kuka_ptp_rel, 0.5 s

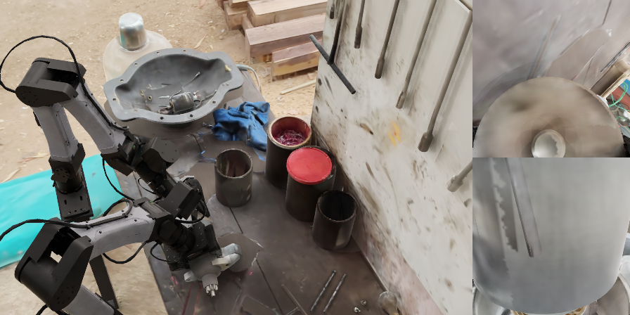R joints 33 76 41 -33 16 -55, 263 -120 64, 46 -5 -89, 88 -9 46, 75. L joints -31 88 24 28 22 -111, 273 -10 51, 45 -71 -55, 74 -6 67, 74. Camera 104 -810 1290, 20 60 -77, 95 -32 0

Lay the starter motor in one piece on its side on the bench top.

R: PTP_REL {A1 -0.23, A2 0.02, A3 -0.28, A4 -0.70, A5 -0.86, A6 -0.30}
R: GRIP(34.5)
L: PTP_REL {A1 0.15, A2 0.80, A3 -0.86, A4 -1.83, A5 -1.00, A6 -0.06}
L: GRIP(32.8)
